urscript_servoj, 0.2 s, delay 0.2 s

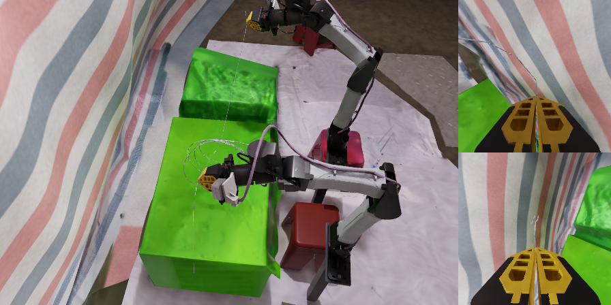R joints -21 87 114 -46 -10 66, 404 -357 466, 93 -18 -33, -37 -29 -88, 0. L joints 1 78 79 -13 -8 -64, 442 260 386, 96 16 -22, 27 -43 86, 0. Camera 283 762 1192, 10 -60 -80, -99 -17 0
servoj([-0.3684, 1.5210, 1.9942, -0.8105, -0.1680, 1.1504]) # right
rq_move(254) # right
servoj([0.0191, 1.3645, 1.3758, -0.2319, -0.1439, -1.1199]) # left
rq_move(254) # left

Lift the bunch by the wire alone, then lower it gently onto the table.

servoj([-0.3712, 1.5409, 2.0388, -0.8180, -0.1737, 1.1582]) # right
rq_move(255) # right
servoj([0.0631, 1.3752, 1.4094, -0.2167, -0.0739, -1.1272]) # left
rq_move(255) # left
